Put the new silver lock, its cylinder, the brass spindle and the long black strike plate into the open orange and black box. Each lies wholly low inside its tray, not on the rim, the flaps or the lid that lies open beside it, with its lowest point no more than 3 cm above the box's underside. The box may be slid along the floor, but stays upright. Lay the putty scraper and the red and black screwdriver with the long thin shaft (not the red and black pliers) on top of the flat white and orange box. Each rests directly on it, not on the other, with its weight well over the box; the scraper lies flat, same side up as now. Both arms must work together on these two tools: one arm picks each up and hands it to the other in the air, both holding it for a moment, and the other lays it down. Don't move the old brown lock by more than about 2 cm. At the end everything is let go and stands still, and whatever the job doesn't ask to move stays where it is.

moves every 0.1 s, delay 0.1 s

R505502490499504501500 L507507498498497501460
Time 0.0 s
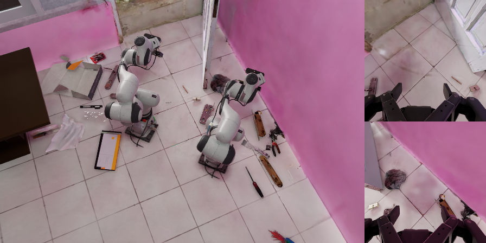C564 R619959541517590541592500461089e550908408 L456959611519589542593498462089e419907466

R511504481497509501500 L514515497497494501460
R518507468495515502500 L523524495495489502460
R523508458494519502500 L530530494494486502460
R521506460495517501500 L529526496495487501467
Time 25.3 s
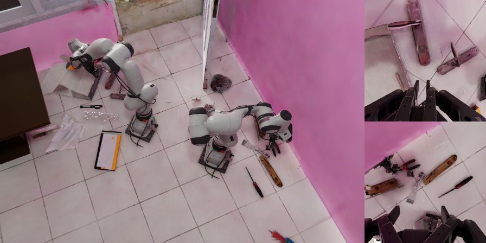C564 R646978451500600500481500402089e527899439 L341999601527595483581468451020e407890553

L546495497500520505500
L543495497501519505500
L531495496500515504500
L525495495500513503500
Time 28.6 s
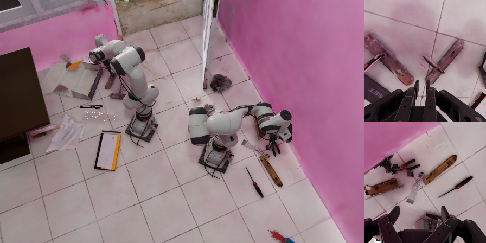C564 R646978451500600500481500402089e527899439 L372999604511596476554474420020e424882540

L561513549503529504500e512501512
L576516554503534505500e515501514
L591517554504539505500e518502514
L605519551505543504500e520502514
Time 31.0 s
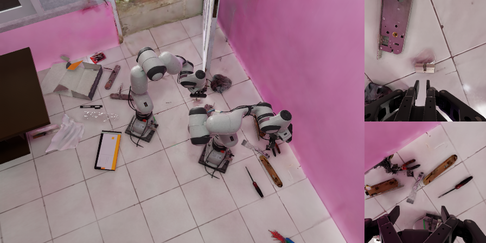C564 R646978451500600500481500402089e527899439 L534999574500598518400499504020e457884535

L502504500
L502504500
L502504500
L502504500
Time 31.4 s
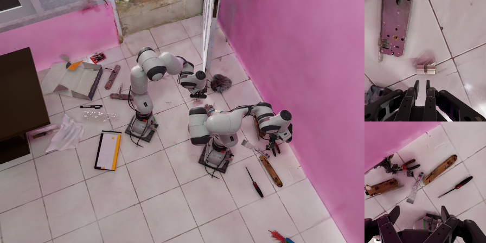C564 R646978451500600500481500402089e527899439 L535999572500598518400499507020e457884535

L501504500
L500504500
L500502500
hold
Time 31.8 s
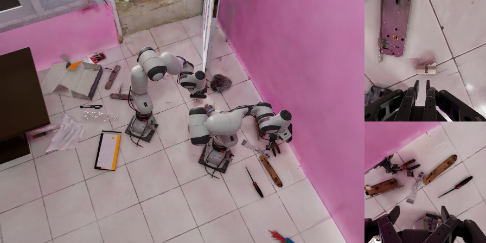C564 R646978451500600500481500402089e527899439 L535999573501598517400500507020e458884535

hold
L501499498
hold
hold
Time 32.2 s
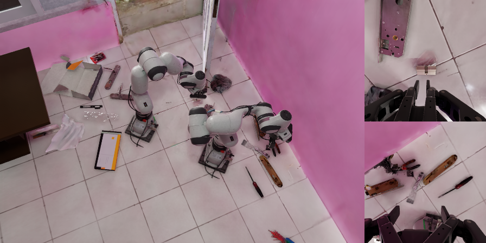C564 R646978451500600500481500402089e527899439 L535999572501599517400500507020e458884535

hold
hold
hold
L499508502501500500540
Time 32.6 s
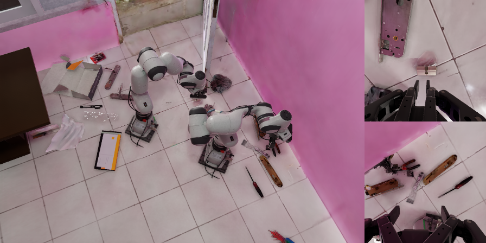C564 R646978451500600500481500402089e527899439 L536999572501599517400500507020e459884535

L498517503501499500540
L497529504501499500540
L496537504501498500540
L496537503501498500540
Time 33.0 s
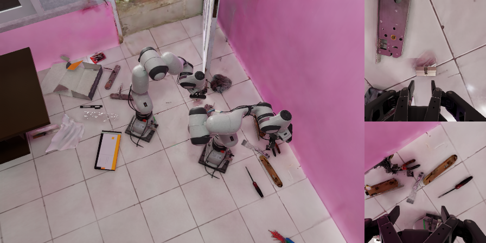C564 R646978451500600500481500402089e527899439 L535999573502599517400500507045e461885537

L498534501501498500539
L500529501501498500530
L503523501501498500521
L505519502501498500512
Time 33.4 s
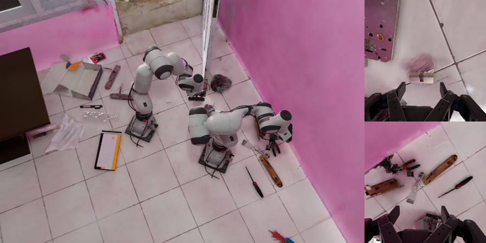C564 R646978451500600500481500402089e527899439 L533999573501599516400500507081e468888540

L506516502
L505514502
L505514502
L504514502
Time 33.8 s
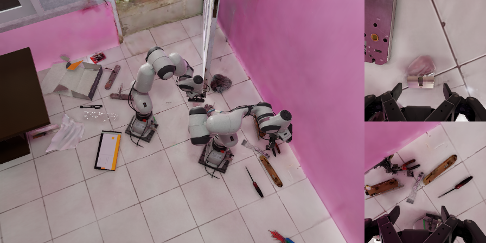C564 R646978451500600500481500402089e527899439 L533999573501599516400500506089e472890541

L505512502
L505510502
L505507502
L505505502
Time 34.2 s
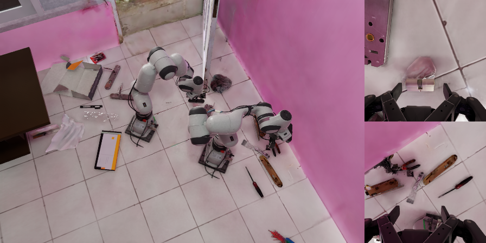C564 R646978451500600500481500402089e527899439 L533999573501599516400500506089e474892542

L504504502
L504503502
L504503501
L503502501
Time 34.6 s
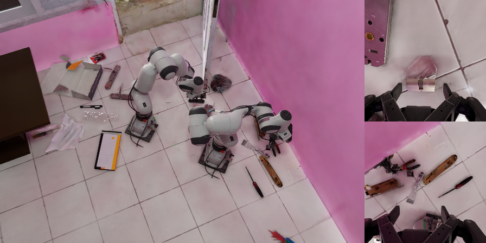C564 R646978451500600500481500402089e527899439 L533999573501599517400500506089e474892542

L502502500
hold
hold
hold
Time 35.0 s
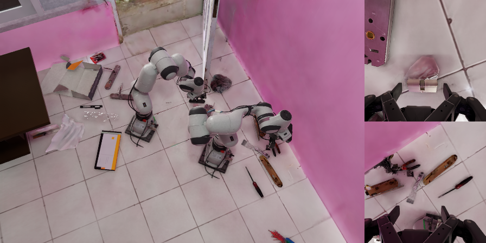C564 R646978451500600500481500402089e527899439 L534999573501599517400500505089e476893543

hold
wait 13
L499499500500501500460
L499499500500501500460
L499499500500501500460
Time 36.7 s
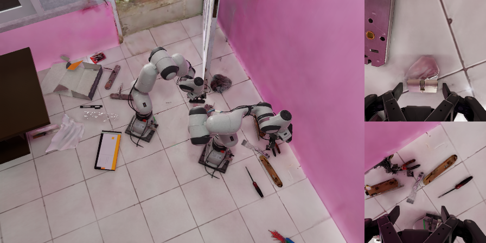C564 R646978451500600500481500402089e527899439 L534999573501599517400500505081e476893543

L499498500500501500460
L499498500500501500460
L499499500500501500460
L499495500500501500460
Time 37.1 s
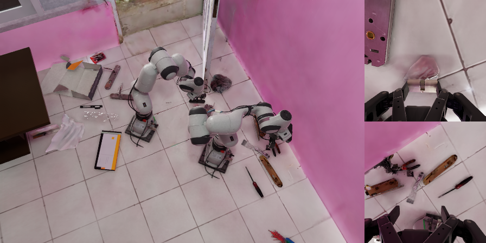C564 R646978451500600500481500402089e527899439 L534999573501599517400500505061e476893543

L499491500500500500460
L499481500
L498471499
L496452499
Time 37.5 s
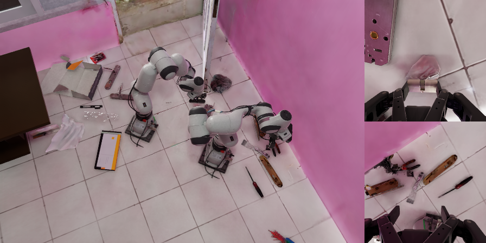C564 R646978451500600500481500402089e527899439 L535999574502598518400501506061e473892542

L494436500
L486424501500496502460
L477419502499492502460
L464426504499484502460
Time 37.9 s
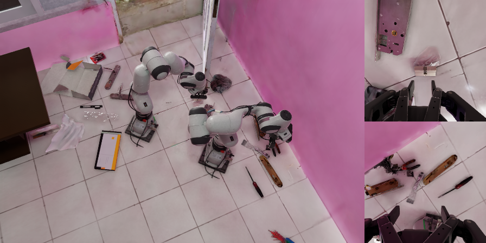C564 R646978451500600500481500402089e527899439 L536999575502598518400501504038e461885537

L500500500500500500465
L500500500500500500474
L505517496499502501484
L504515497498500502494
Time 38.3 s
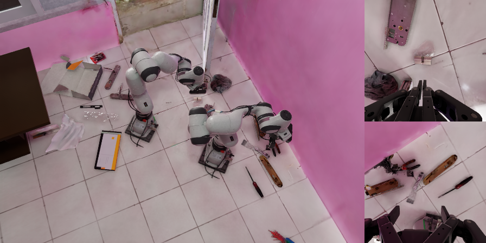C564 R646978451500600500481500402089e527899439 L533999577502598520400502499003e449881531

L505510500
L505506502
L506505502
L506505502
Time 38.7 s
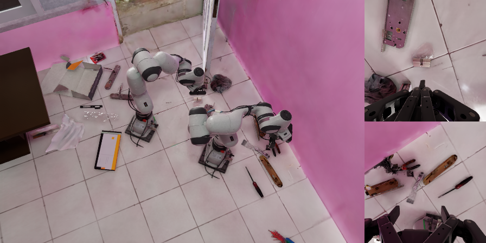C564 R646978451500600500481500402089e527899439 L533999576501598519400501499000e450882532

L506505502
L505504501
L503503500
L501502499
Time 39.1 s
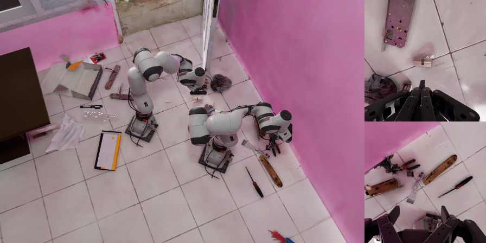C564 R646978451500600500481500402089e527899439 L534999576501598519400501499000e452882533

L500500499
hold
L499498499
L499498499
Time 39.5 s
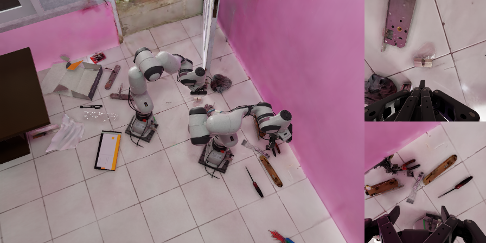C564 R646978451500600500481500402089e527899439 L534999577500598519400501499000e453882533

L502512497500501500540
L504526494499502500540
L506540493499503501540
L506550492499504502540
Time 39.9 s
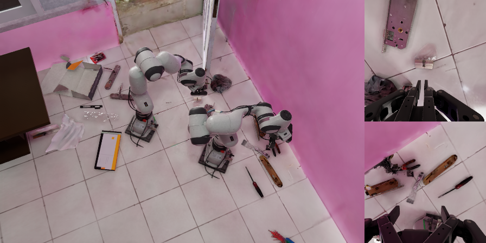C564 R646978451500600500481500402089e527899439 L535999575501598518400501499017e456883534

L507552494499504502540
L508541497499503502540
L506536500500502501540
L504530503501502501540
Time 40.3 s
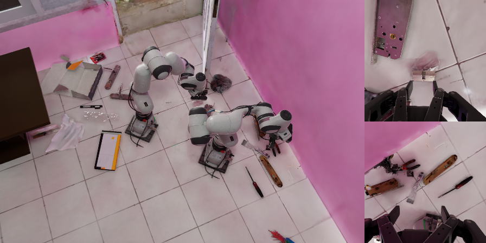C564 R646978451500600500481500402089e527899439 L536999572500599515400500502052e466887539

L502526504502501500532
L501523504502501500523
L501520504502501500514
L501516503502501501505
